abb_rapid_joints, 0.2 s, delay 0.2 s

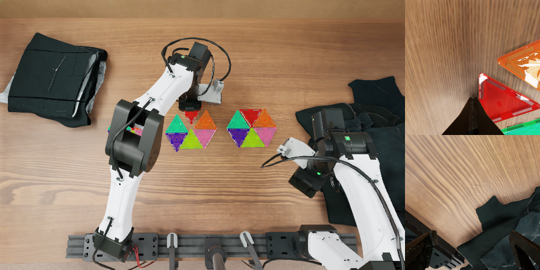R joints 0 70 50 -70 0 -52, 179 -249 114, -1 0 -100, 78 -62 -1, 85. L joints -25 137 109 -58 -1 66, 435 59 14, 8 -2 -100, -100 -1 -8, 3. Camera 26 28 899, 32 0 -95, -1 -100 0
T_ROB_R: MoveAbsJ [0.4,70.4,49.8,-70.0,-0.3,-52.1], vmax, fine, tool0;
T_ROB_R: g_MoveTo 84.6;
T_ROB_L: MoveAbsJ [-24.6,136.9,108.7,-57.8,-1.0,65.6], vmax, fine, tool0;
T_ROB_L: g_MoveTo 3.2;

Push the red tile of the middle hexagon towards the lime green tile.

T_ROB_R: g_MoveTo 85.0;
T_ROB_L: MoveAbsJ [-24.9,134.7,105.0,-57.7,-0.5,65.3], vmax, fine, tool0;
T_ROB_L: g_MoveTo 2.9;
